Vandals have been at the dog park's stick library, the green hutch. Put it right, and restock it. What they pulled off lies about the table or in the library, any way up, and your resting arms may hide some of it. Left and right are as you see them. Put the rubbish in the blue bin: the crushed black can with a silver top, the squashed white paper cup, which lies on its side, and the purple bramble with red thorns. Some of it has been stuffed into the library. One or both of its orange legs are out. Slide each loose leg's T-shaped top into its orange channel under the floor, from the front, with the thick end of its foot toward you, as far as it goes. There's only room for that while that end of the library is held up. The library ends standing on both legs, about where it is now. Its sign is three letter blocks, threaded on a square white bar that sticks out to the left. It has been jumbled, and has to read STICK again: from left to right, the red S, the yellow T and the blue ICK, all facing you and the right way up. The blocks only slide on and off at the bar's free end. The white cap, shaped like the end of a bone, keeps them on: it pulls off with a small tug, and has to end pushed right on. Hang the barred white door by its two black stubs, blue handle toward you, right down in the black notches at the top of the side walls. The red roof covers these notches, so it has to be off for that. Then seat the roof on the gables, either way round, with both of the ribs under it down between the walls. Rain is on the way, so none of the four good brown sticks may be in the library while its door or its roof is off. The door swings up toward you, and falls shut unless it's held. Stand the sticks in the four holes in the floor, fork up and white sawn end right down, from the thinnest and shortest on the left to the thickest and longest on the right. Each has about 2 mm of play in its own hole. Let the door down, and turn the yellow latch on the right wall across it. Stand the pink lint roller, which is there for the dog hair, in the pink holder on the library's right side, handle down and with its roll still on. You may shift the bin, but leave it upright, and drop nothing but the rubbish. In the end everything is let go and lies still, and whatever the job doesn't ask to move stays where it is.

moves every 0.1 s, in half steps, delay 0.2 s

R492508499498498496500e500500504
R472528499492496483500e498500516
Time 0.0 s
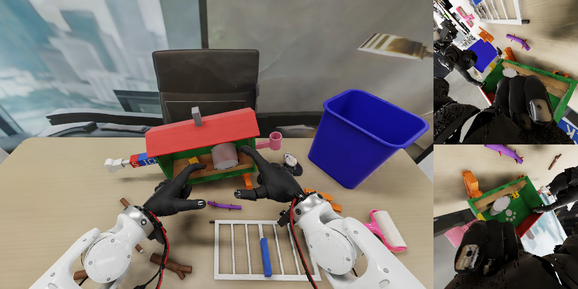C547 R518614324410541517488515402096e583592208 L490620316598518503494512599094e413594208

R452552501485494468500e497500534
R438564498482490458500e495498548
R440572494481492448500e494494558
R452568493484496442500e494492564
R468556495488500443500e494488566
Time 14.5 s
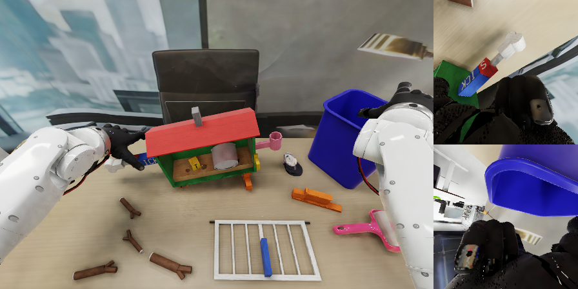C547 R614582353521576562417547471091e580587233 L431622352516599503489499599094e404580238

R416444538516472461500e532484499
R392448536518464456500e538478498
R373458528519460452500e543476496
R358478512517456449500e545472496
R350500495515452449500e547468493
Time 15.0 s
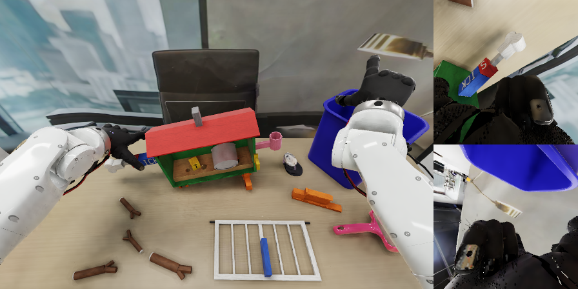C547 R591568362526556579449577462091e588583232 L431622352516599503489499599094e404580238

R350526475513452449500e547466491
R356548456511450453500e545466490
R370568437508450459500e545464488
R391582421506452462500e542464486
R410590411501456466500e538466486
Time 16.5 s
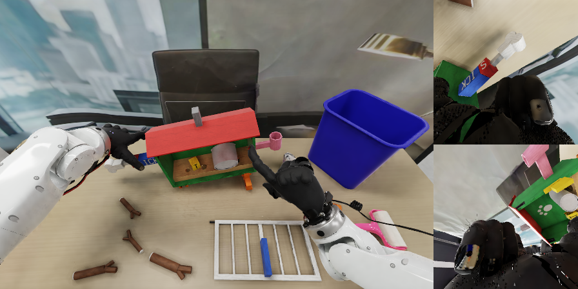C547 R536598327480537591541587474092e608566227 L431622352516599503489499599094e404580238

hold
R494502499500498496500e500498504
R474512499499492490500e497498514
R450528501498486482500e489500525
R428540501499482472500e482502538
R413550502502478464500e477498550
R411554503504476454500e472492560
R417558506511476445500e469484565
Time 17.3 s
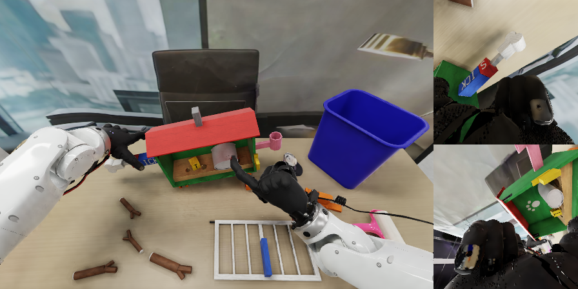C547 R522606327476542588561577480092e605565234 L431622352516599503489499599094e404580238

R431556511518476439500e467476571
R446552519524478436500e465468571
R465540531535482435500e465462569
R482526542540484436500e466456563
R495512548542486440500e468454555
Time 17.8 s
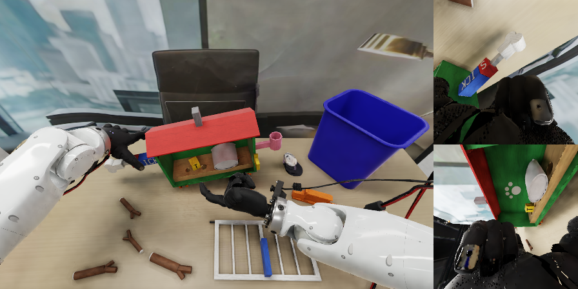C547 R506620330481537591594533506092e597559249 L431622352516599503489499599094e404580238

R505496551541488448500e471454547
R507488547536490457500e476458538
R508484539529492469500e481468526
R506488523520494482500e488480515
R503496510509498493500e495492508
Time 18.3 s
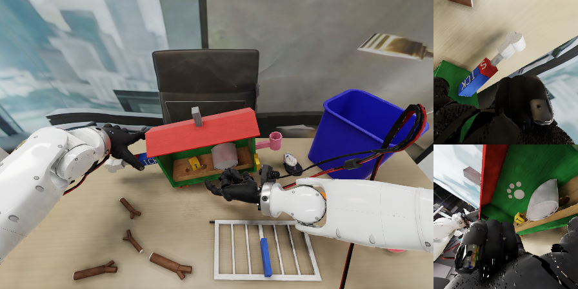C547 R506620341482512598597485519092e591550260 L431622352516599503489499599094e404580238

hold
hold
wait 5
R496500520498502500500
R494502540
R492500545
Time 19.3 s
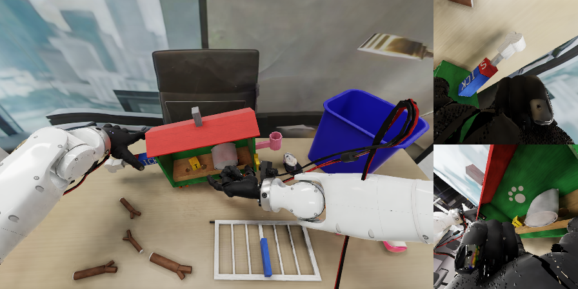C547 R507620343482510598596482519092e588549262 L431622352516599503489499599094e404580238

R492504543500502502500
R493506531
R494504520
R499506512
R499508506
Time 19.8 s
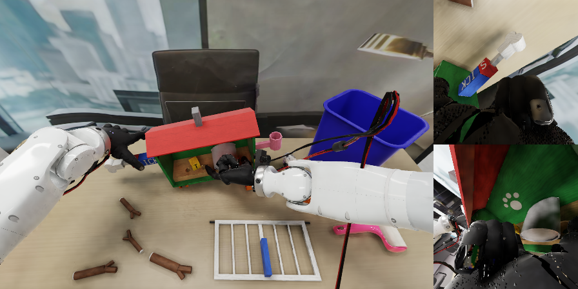C547 R505620353483510598597482518092e582551265 L431622352516599503489499599094e404580238

R500510502498500500489
R498508498498500500489
R498504498500500502460
R498504498500500502460
R498502498498498500460
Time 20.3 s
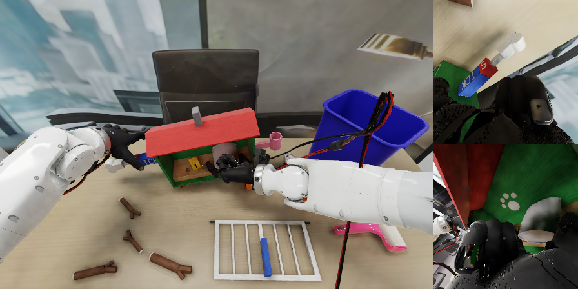C547 R505622354484510598597482518080e581552266 L431622352516599503489499599094e404580238

R498500498498498500460
R500500500500500502460
R500490478
R502482456
R504486440
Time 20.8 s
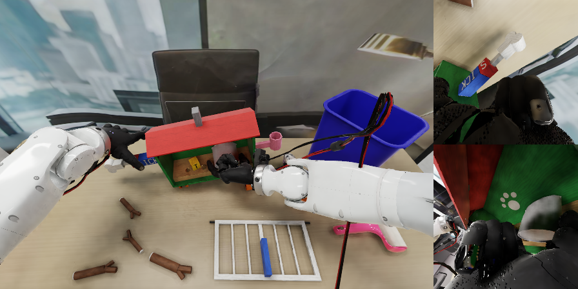C547 R505621352484510598597483518080e583551265 L431622352516599503489499599094e404580238

R506494434
R505500430
R505498430
R507498432
R507500432
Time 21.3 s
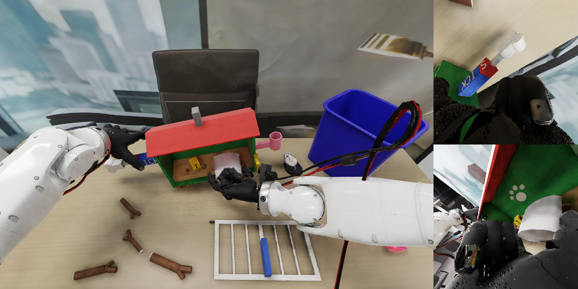C547 R506619336483510598597483518080e592547260 L431622352516599503489499599094e404580238

R511464449
R514428463
R514398479
R514392481
R515388485
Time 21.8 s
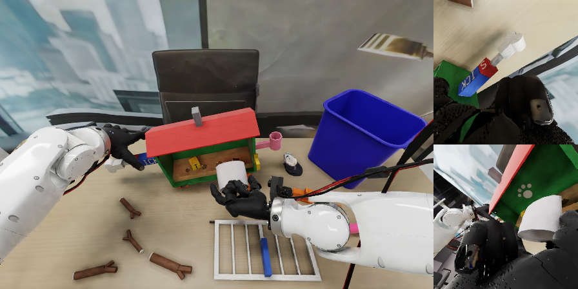C547 R509608324483511598597482518080e603540252 L431622352516599503489499599094e404580238

R515386487
R515386485
R515386485
R515386485
R514384485
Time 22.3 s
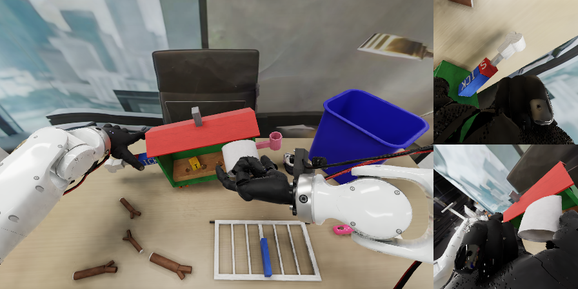C547 R513581320483512598597483519080e613529241 L431622352516599503489499599094e404580238

R507428491
R502472498
hold
hold
hold
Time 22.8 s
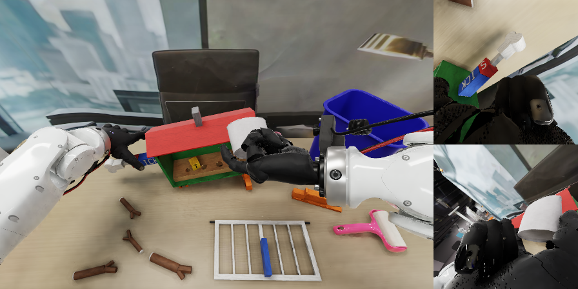C547 R515566318483510598597483518080e617525233 L431622352516599503489499599094e404580238

R518502520500508498490e500502498
R571506573500528500490e502512496
R648510631500554500490e505524490
R725518661500574500490e505532486
R783526650500586500490e508534483
R683522580498552498490e505520488
R690524553496552498490e503518486
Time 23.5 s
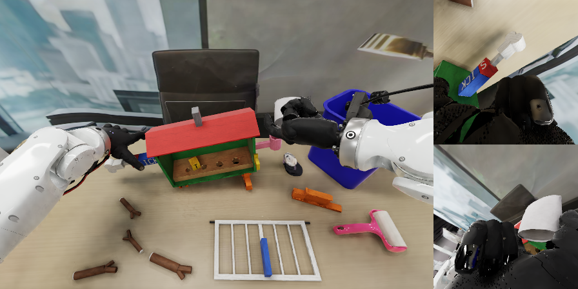C547 R558569349533510594593482469080e618529231 L431622352516599503489499599094e404580238

R745526546496566498490e504522484
R761528526496568496490e506520480
R665522502496542498490e503512488
R564510498498516500490e500506496
R514502499
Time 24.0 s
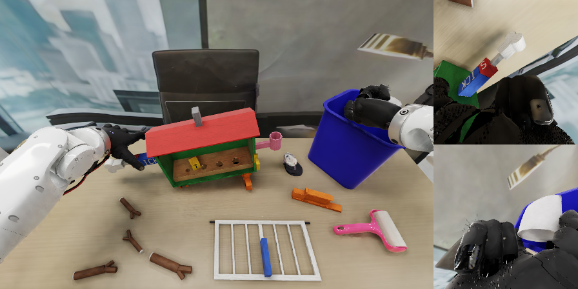C547 R609575357572511568569479431080e619534228 L431622352516599503489499599094e404580238

hold
hold
hold
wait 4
R500500500500500500517
R500500500500500500517
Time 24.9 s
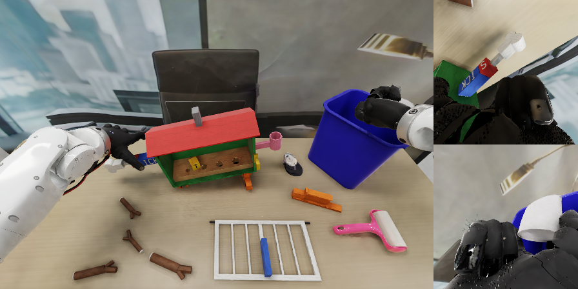C547 R610575357573511567568479430079e619534227 L431622352516599503489499599094e404580238

R500500500500500500514
hold
hold
hold
hold
